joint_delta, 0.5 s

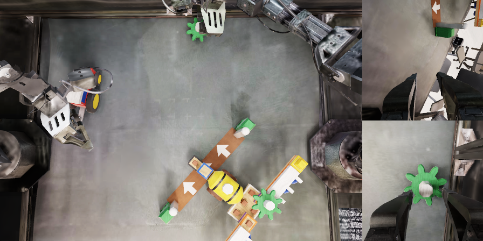R joints -47 37 -21 12 65 -54, 373 -61 57, -3 25 -97, 100 6 -1, 41. L joints 41 -24 43 -45 74 12, 29 210 187, -51 -47 -72, -55 -47 69, 29. Camera -6 -8 861, 12 1 -99, 0 -100 -1

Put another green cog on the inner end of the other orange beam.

R507504504508486495501 L498508507498500498501
